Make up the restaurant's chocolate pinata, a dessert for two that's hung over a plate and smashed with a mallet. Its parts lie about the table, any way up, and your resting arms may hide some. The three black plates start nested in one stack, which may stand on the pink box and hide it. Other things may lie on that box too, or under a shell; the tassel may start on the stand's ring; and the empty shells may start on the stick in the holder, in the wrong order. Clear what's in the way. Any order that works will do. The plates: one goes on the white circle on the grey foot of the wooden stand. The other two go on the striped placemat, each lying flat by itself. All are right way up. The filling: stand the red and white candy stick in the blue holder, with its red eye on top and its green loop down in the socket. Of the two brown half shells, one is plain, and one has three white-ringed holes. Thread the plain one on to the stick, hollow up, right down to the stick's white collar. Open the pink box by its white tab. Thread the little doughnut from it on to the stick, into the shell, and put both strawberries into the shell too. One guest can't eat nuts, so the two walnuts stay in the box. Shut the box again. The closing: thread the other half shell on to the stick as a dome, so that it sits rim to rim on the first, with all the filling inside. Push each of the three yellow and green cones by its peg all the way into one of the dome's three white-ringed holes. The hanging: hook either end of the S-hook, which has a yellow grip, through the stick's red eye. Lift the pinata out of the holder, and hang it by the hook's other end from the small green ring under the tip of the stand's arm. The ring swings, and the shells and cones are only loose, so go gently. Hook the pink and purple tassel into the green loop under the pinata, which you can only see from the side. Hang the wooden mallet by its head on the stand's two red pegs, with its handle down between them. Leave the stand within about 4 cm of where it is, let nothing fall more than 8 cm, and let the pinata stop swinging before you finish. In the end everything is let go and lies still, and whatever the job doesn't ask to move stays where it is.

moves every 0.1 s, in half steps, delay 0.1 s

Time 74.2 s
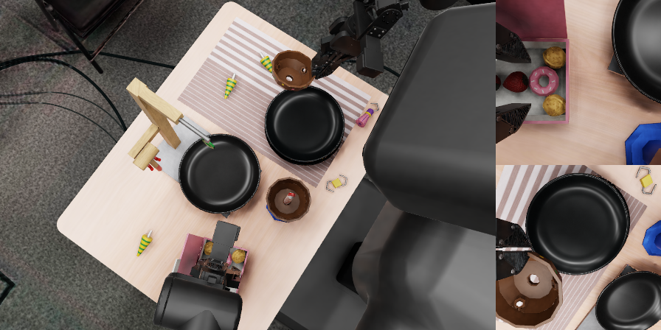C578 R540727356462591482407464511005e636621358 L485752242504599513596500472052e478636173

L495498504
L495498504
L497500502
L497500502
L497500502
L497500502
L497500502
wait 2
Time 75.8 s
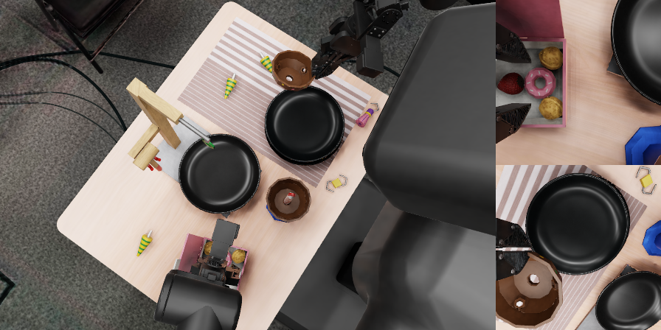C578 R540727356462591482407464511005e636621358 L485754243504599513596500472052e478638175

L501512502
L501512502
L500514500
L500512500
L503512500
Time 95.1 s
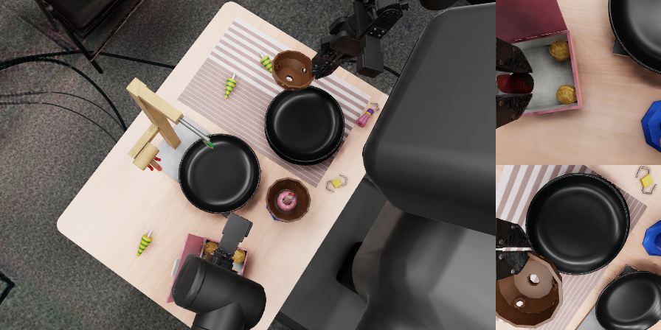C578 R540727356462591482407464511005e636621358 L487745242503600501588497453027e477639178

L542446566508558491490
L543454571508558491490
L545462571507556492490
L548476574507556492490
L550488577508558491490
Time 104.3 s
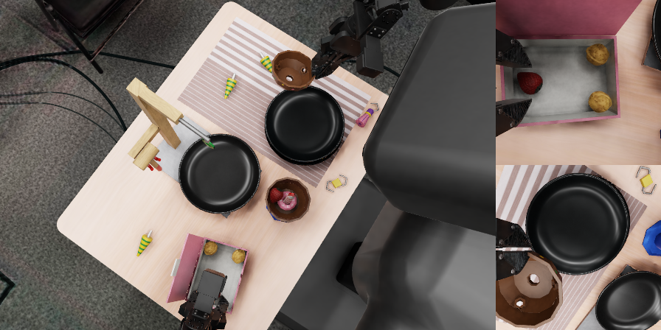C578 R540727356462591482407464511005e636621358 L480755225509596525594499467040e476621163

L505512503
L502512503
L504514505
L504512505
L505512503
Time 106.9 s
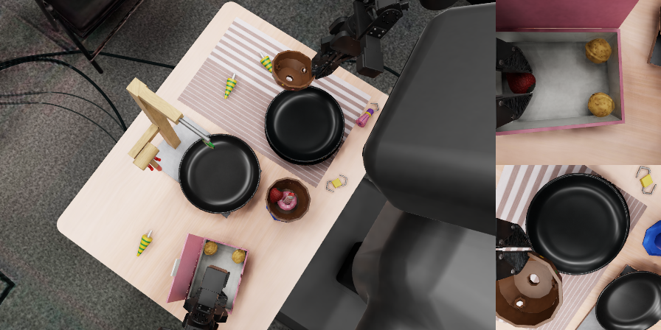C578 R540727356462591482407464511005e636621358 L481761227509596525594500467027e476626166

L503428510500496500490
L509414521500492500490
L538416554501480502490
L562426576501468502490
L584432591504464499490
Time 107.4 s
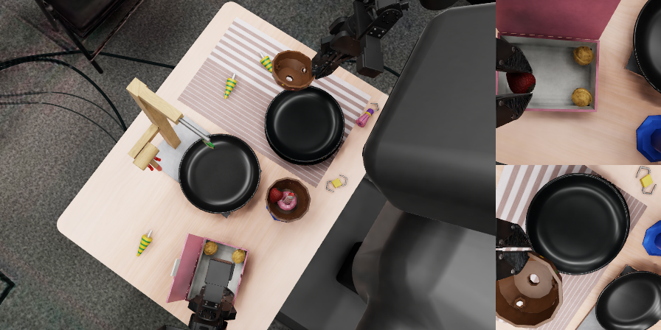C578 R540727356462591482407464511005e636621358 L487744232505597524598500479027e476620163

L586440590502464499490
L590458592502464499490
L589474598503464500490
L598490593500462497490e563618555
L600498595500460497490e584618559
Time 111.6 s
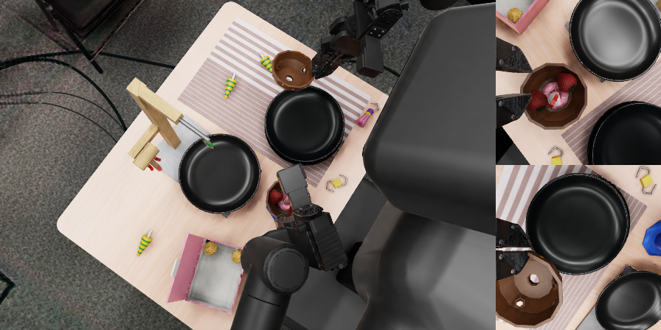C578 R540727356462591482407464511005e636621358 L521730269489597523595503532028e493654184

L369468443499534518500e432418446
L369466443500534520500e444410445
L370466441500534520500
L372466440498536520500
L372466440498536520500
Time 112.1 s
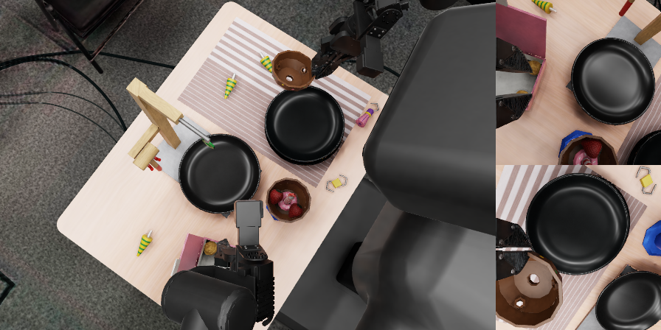C578 R540727356462591482407464511005e636621358 L490723254483595527598518500028e477631170

L382468440499532518500
L393472441498530517500
L427482455497522510500
L454488470498512507500
L479494486500506503500
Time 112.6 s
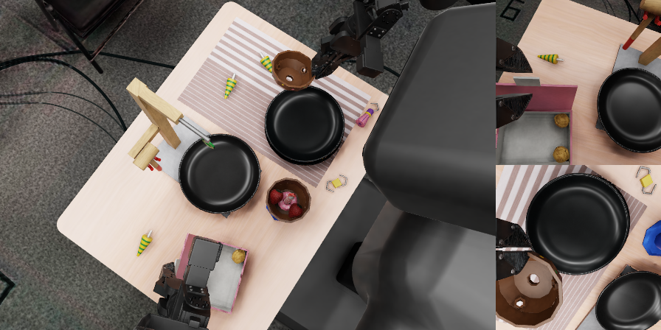C578 R540727356462591482407464511005e636621358 L465716242479592532592530475028e476608158

L494498492
hold
hold
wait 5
L495520507
L488540514
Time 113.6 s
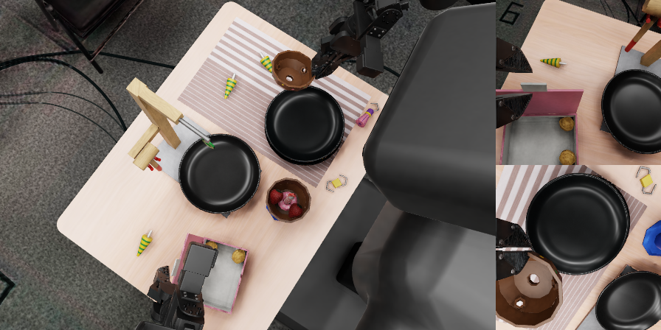C578 R540727356462591482407464511005e636621358 L462716241478592532591531474028e476606157

L492548516
L495544514
L515522503502500506500
L533502494504500515500
L562498485505500519500
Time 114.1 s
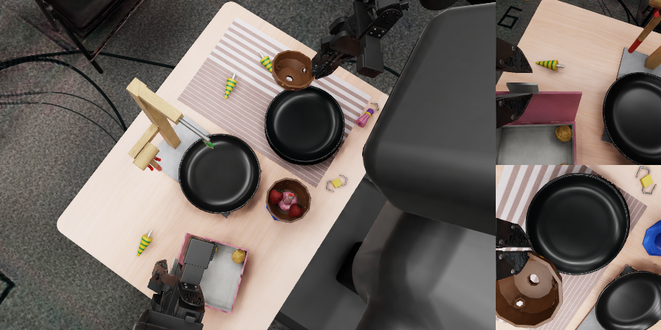C578 R540727356462591482407464511005e636621358 L461724244473590533590536474028e476613160

L575502479507500525500
L587512478507502525500
L593522476507502522500
L565518482503502510500
L559528482501500512500
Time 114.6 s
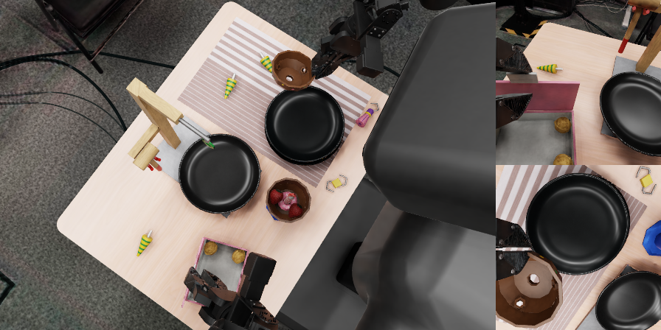C578 R540727356462591482407464511005e636621358 L476724240453579539579558478028e481621159

L553528487506500523500
L558530483503500510500
L552534482501500512500
L546540487506500523500
L550538486503500510500
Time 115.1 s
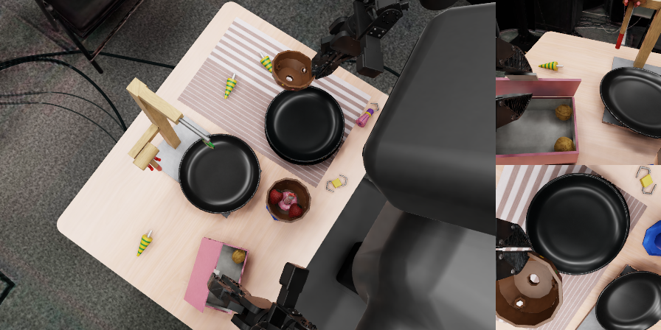C578 R540727356462591482407464511005e636621358 L485730237440567543567572481028e488632161

L542542485501500512500e548540506
L535548490506500521500
L537544486503500510500
L524540489500500510500
L518540496504500515500
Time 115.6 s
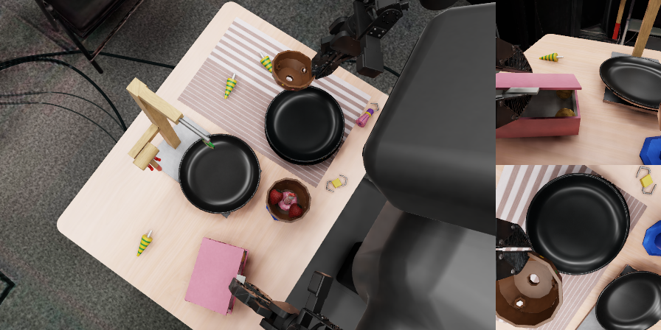C578 R540727356462591482407464511005e636621358 L494740234432557545557580484028e499644164

L520540497503500510500
L513532495501500507500
L510528497502500506500
L509526498502500506500e535516506
L506514498e530508499
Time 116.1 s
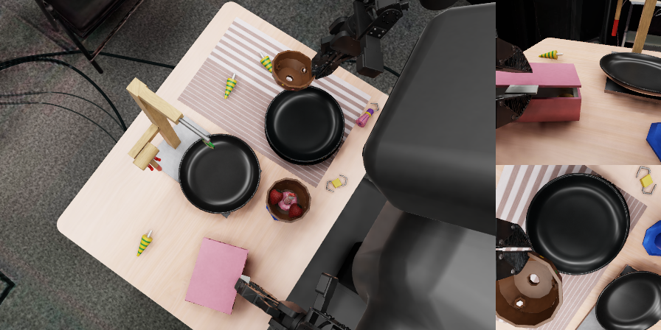C578 R540727356462591482407464511005e636621358 L497748234427550547550586486028e506650169

L506514495
L503514500501498502500
L503514500
L503514500500500503500
L503514500
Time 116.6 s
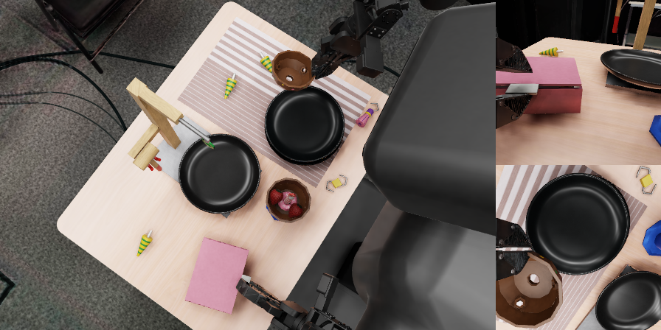C578 R540727356462591482407464511005e636621358 L498752233426548547548587486028e511652170

L502512503501500502500e522506503
L501506502e519502498
L503504495
hold
hold
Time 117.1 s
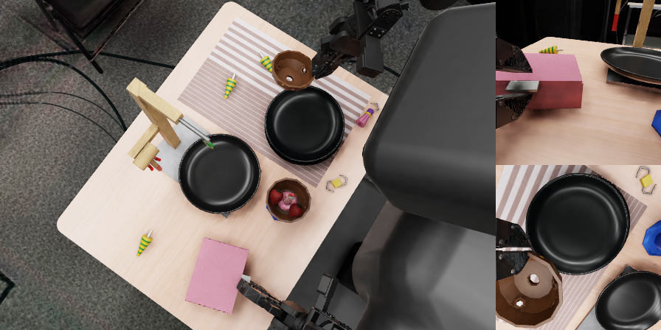C578 R540727356462591482407464511005e636621358 L498754233426547547547587486028e514653170

hold
R493492475488500507496 L501500502500500500540
R487482447478500514496 L501500502500500500540
R483476420466500521496 L501500502500500500540
R480470399457500526496 L500500500500500500540
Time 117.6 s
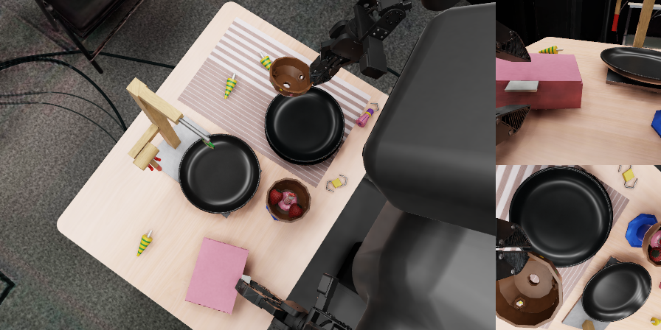C578 R538724348456585472410458515005e636622357 L498754233426547547547587487060e514653170

R477468393455502527496 L500500500500500500540
R475468393457502529496 L500500500500500500530
R473468391455500527496 L500500500500500500516
R472466393455500527496 L503504498499500498506e513498495
R469464392455500530496 L526490482e522490483
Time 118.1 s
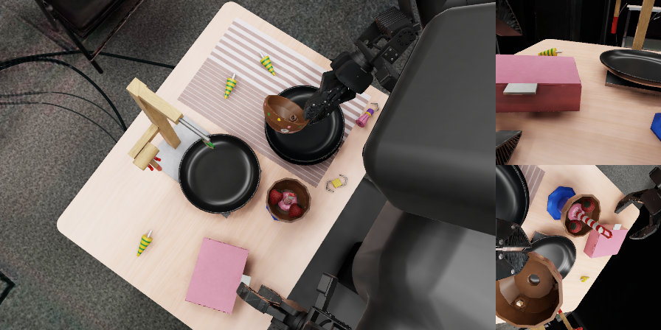C578 R532716321438554443422446533005e635632349 L497753234425546548546588487106e514653169

R471464391454500529496 L550476466
R469464392454500529496 L544458488506506482500
R467464393455502530496 L528450516514512466500
R470468397458500528496 L507442538518514458500
R471468401458500525496 L498442550520516454500
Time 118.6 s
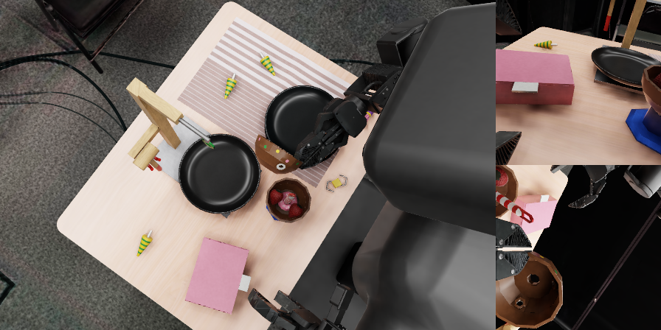C578 R525706293429511430437446555005e626650336 L507746232437556554561579488107e510644161

R476476430469500519496 L491438553521516453500
R484486454481500512496 L488440550521516453500
R491494482492500506496 L487440551523516454500
R497498492 L485442550521514456500
Re500496516 L484442551520514454500
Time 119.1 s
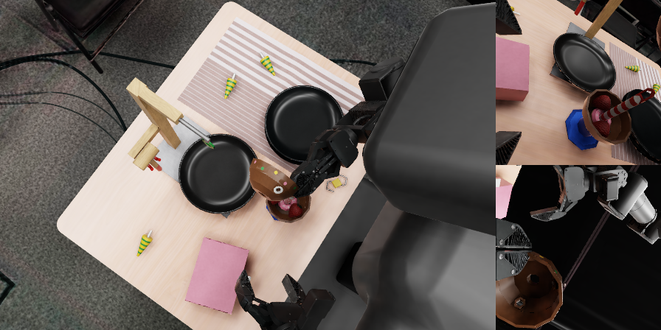C578 R522702281429489430443450565005e615660327 L508733244476565572588545489107e491626155

Re501494517 L485442552521516456500
R506502498 L483442549521516456500
R505502503 L483446546521514456500
R505502503 L481446548521514456500
R505502503 L484448548520516457500
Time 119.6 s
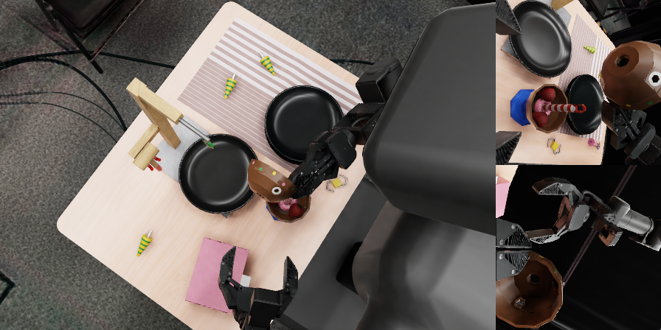C578 R521701280429488430444450566005e614660328 L509718257515553583598504479107e484618155

R505502503 L484446551521514456500
R505502503e505492519 L485446552521514456500
R505502503e503492520 L487448551521514456500
R507504502 L487448551520514454500
R506502501 L489452547518514458500
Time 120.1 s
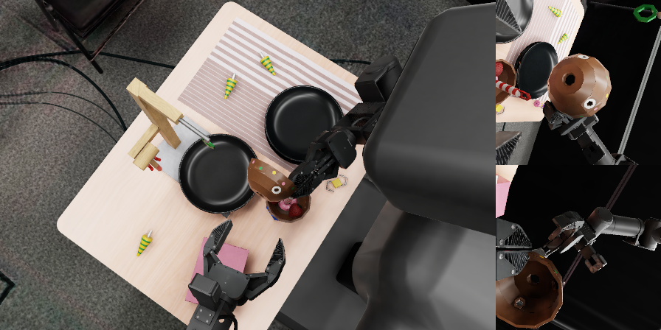C578 R521701280429488431444450566005e614659330 L508704268546524586587467463107e483626160

R505502503 L489454547518514461500e506552533
R505502503 L492468535513508472500e508540524
R505504503 L493480523508504481500
R505504503 L499494508501502492500
R505502503e504492515 L495498507
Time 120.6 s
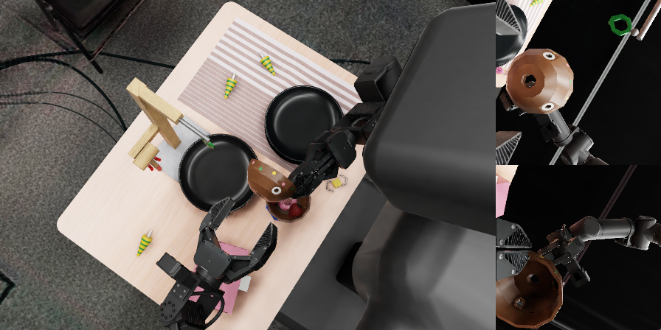C578 R521701280429488430444450566005e614659330 L507696276557500582571449451107e484635167

R505502503e504492515 L497498502
R507504502 L496500501
R507502502 L496500501
R505502503 L496500501
R505502503 L496500501
R505504503 L496500501
R505504503
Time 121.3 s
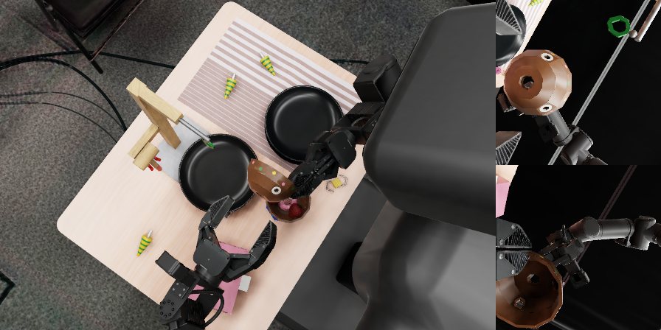C578 R520701280429488430444450566005e614659332 L507695277556500583571449451107e484636167

R505504503
R505502503
R507502502
R504502502
R504502502
R504502502
R504500502
R504500502
R504502502
R502502503
R502502503
R502502503
R502502503
R502502503
R502502503
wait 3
L514500517503500500500
L528500536
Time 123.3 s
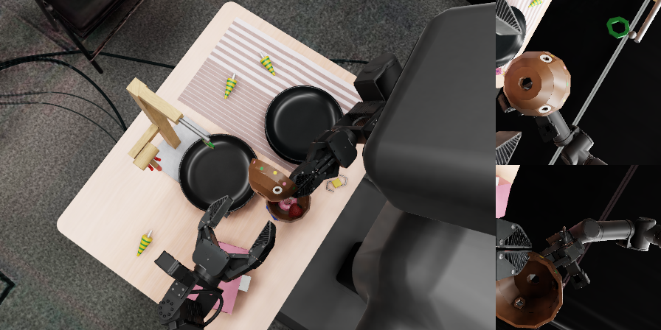C578 R521701280430488430443450565005e614659332 L507696277556500583572450451107e484636167

L536498546504500499500
L535494544
L528496536
L525494532
L520496522
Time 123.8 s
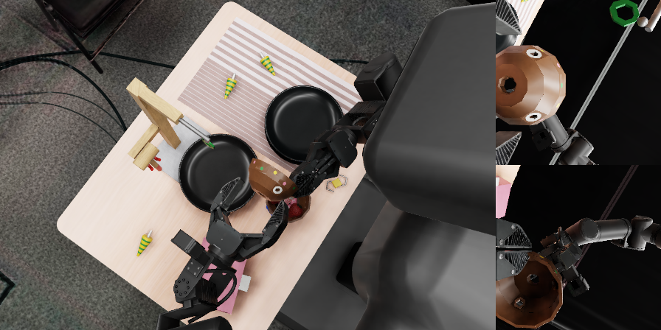C578 R521702280430488430443450565005e614659332 L513696287556499583572451451107e485641171

L515496516
L509498508
L507496502
L506498501
L506498501
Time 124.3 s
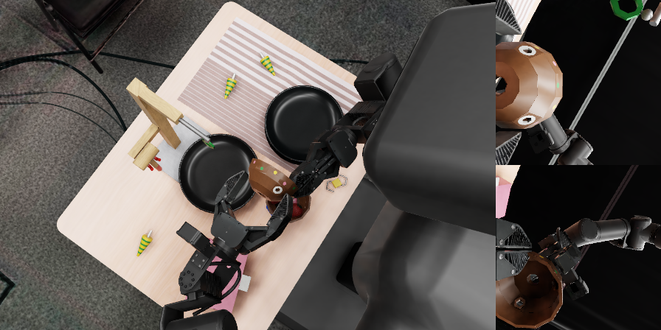C578 R521702280430488430443450565005e614659332 L515696289556499583572451451107e485642172

L504498499
L504498499
L504498499
L504498499
L506498501
L503500500
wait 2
L503500500500500500460
L503500500500500500460
L501500502500500500460
L500500500500500500460
L500500500500500500460
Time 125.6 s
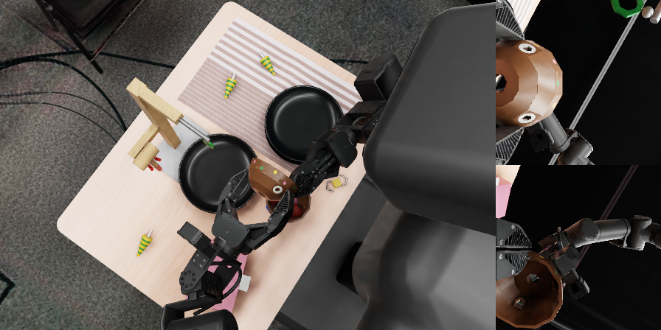C578 R521702280430488430443450565005e614659332 L515695289556499583572451451099e485642172

L501500502500500500460
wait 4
R500500500500500500516
R500500500500500500516
R500500500500500500513
R500500500500500500505
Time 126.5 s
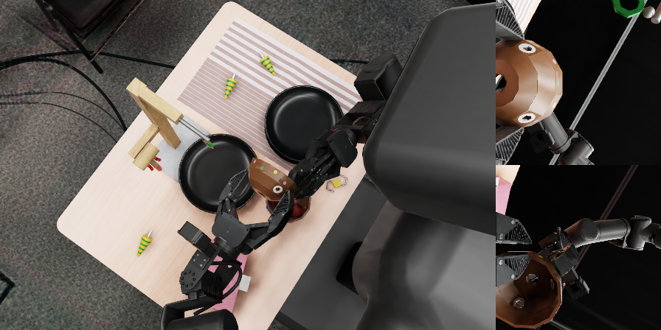C578 R521701280430488430443450565016e614659332 L515696289556499583572451451099e485642172

hold
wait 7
R517502515
R532506531
R549516556502502493500
R557516570503504490500
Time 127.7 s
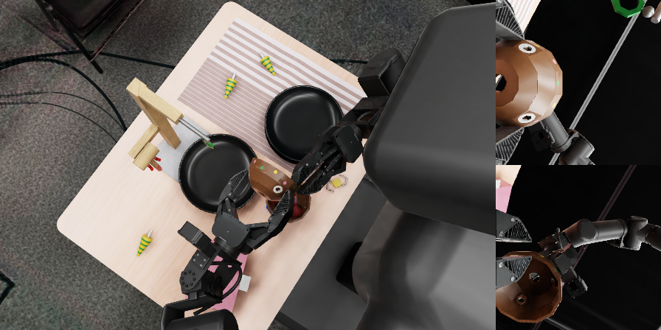C578 R525702284430488430443450566019e616656335 L515696290556499583572451451099e485642172

R550520590507510477500 L503506498488498504490
R537522603510516461500e572412579 L506512495477494510490
R542520602511518453500e575386589 L510514490464492516490
R545520597509516450500 L513518490455492517490
R542518599509516450500 L515514490452492520490
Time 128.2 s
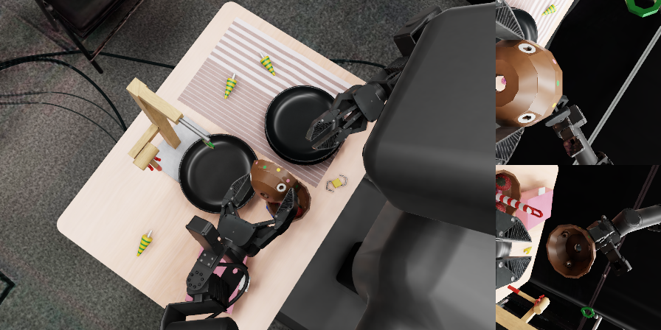C578 R534706310421514441441462571019e628638350 L516700289550521584578448466099e482635168

R539518602512518450500 L515514493454490519490
R539518602512518450500 L517512492455490520490
R536516601511518449500 L514512492455492520490
R535516603511518449500 L513510495455492520490
R535516603512516450500 L512512499455492520490
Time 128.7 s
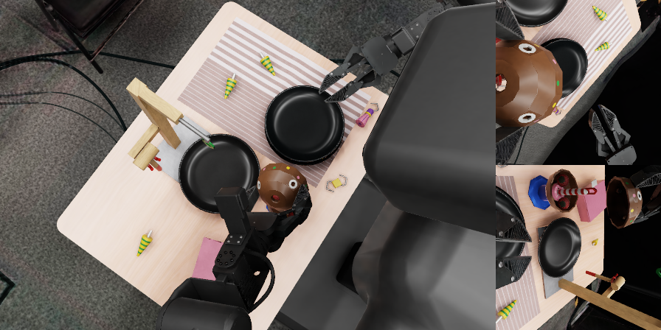C578 R542712339427554459442482580019e628606369 L520706285535564568589454498099e478630169

R534516605512518450500 L514510499456492519490
R533516607512518450500 L510512500456492519490e505578588
R527512603513516455500 L510516500456492519490e515582600
R522510600512516457500 L508518501455490520490
R511506570508512471500 L513522497454490519490
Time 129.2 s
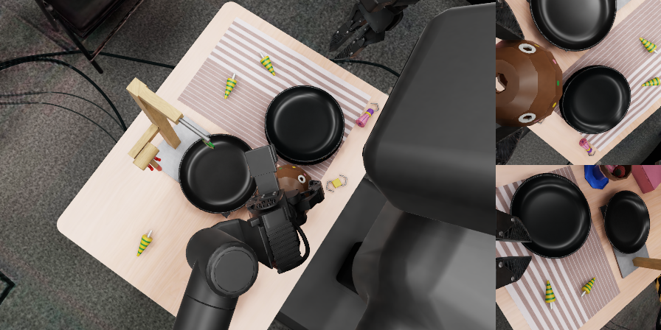C578 R551717366453585477453498588019e616584376 L522711283516592536594475523099e477645189

R502500544505506483500 L515522496454490519490
R502502519501502492500 L513530495460492516490
R498500507 L505536496467496516490e429444627
R501500502 L488548494481500512490
R503500500 L486556498495502507490
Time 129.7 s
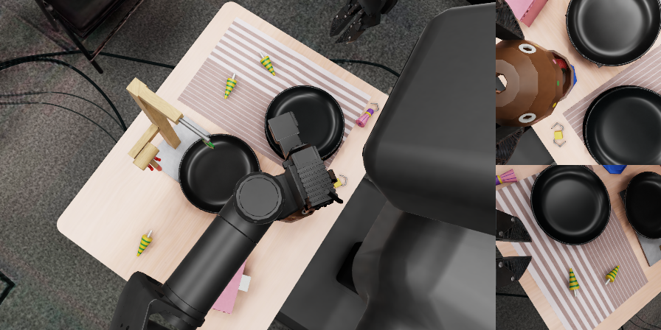C578 R552717374462590481456500590019e614581377 L527718282502600503594497535099e472647217

L493544495e491488517
L501528494e486482521
L492512499
L492506499
hold
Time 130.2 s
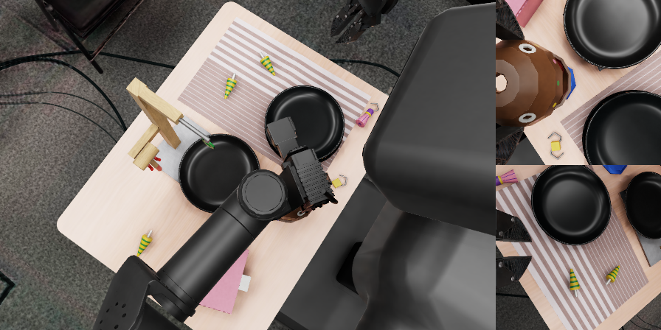C578 R553717374462591481456500590019e614581377 L526725281501600502594499535099e469644221

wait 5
L502506499
L502512499500500503490
L503512498
L505514496e491486515
L503516498e486482518
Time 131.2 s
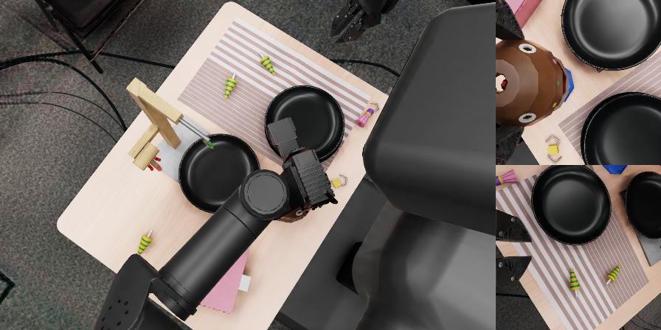C578 R553717374462591481456500590019e614581377 L526728282500600502594500535099e469644222

L496512498
L498512497
L500514500
L502514499e494490512
L503508498e493490511
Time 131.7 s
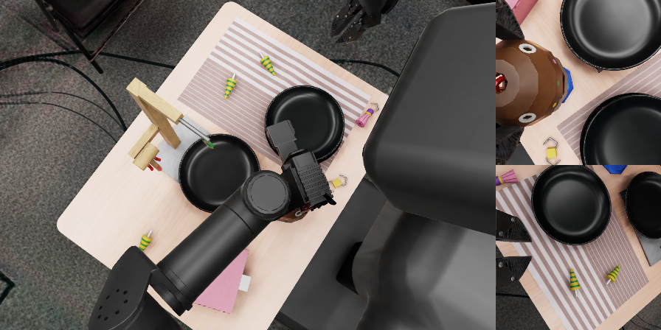C578 R553717374462591481456500590019e614581377 L525731282499600502594500535099e468642225

hold
hold
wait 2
L500514500
L500530500
L500538497
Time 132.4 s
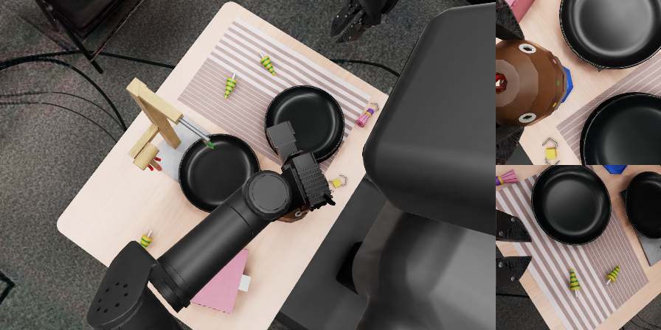C578 R553717374462591481456500590019e614581377 L525733282499600502594500535099e467642226

L503538495
L503532495
L503528495
L503518498
L503512498
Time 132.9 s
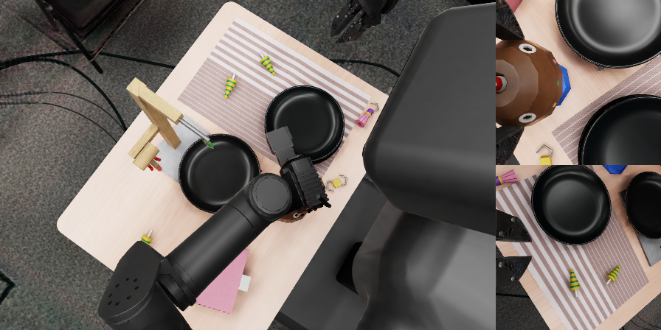C578 R553717374462591481456500590019e614581377 L525741282499600502594500535098e469644227

L503506498
L503502498e497494505
L503502498e497494505
L502502496
L502502496
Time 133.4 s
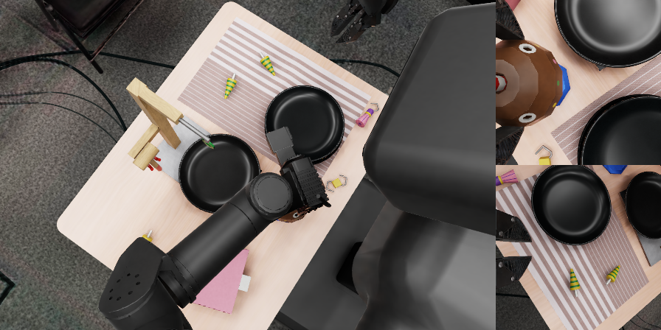C578 R553717374462591481457500590019e614581377 L525742282499600502594500535099e469643228

L502502496
L502502496
L502502496
L502502496500500500514
L502502496500500500510
L502502496500500500508
L503502498502500499505
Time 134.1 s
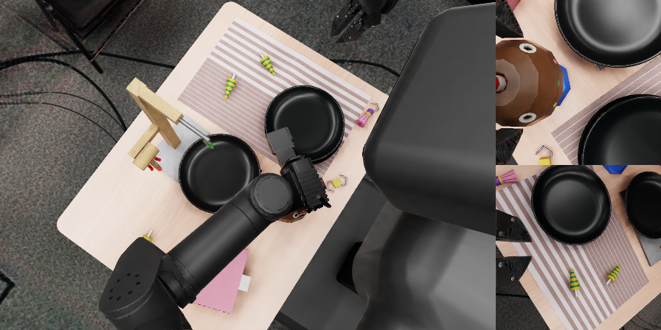C578 R553717374462591481457500590019e614581377 L525742282499600502594501535104e469643228

L503502498
L502502496
L502500496
L502500496
hold
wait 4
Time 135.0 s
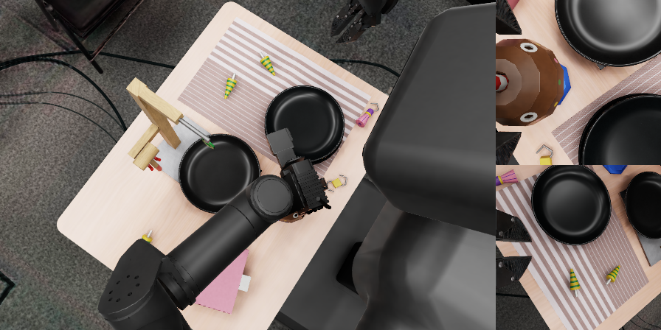C578 R553717374462591481457500590019e614581377 L526742281499600502594500535108e469643228

hold
L500488500
L500476500
L500454503503506500500
L497438505506512501500
L497434505514530502500
L494440505522546503500
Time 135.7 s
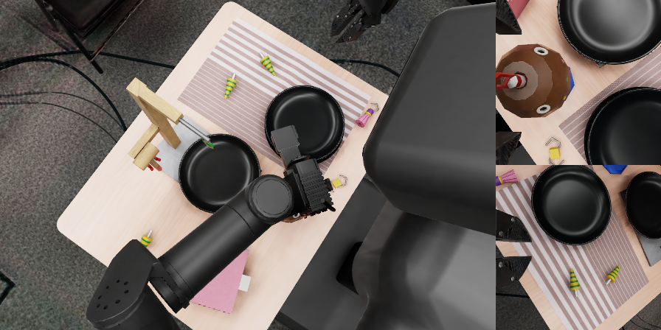C578 R553717374462591481457500590019e614581377 L526732281500600505596499528108e466640227

L494444499525550503500
L494444499524550504500
L494462499515536503500
L494480502510522503500
L496492501506510501500
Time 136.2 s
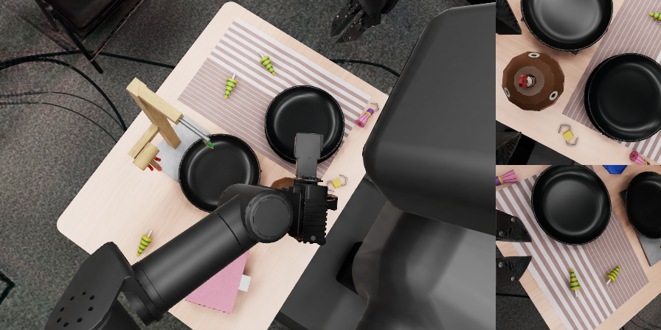C578 R553717374462591481457500590019e614581377 L526720281503597523600499490108e459630225

L497496500
hold
hold
hold
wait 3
L500500500500500500460
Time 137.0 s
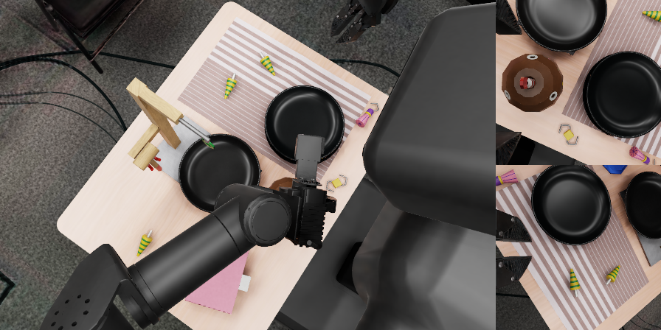C578 R553717374462591481457500590019e614581377 L525720281504597524599500487108e458629224

L500500500500500500460
L500500500500500500460
L500500500500500500460
L500500500500500500460
L500500500500500500460
